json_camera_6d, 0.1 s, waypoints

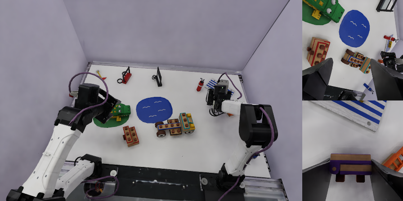R 416 8 1015, 41 -19 89, 91 18 -38, 63. L -171 33 743, 15 -16 98, 55 -81 -22, 73. Camera 882, 3 -56 -83
{"right": {"position": [0.416, 0.008, 1.015], "rotation": [0.090, -0.965, -0.245, 0.906, 0.182, -0.383], "gripper": 0.063}, "left": {"position": [-0.171, 0.033, 0.743], "rotation": [-0.822, -0.569, 0.035, 0.550, -0.807, -0.216], "gripper": 0.073}}

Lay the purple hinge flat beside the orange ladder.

{"right": {"position": [0.412, 0.022, 0.991], "rotation": [-0.126, -0.991, 0.048, 0.947, -0.134, -0.291], "gripper": 0.022}, "left": {"position": [-0.171, 0.034, 0.743], "rotation": [-0.825, -0.564, 0.034, 0.544, -0.809, -0.224], "gripper": 0.074}}
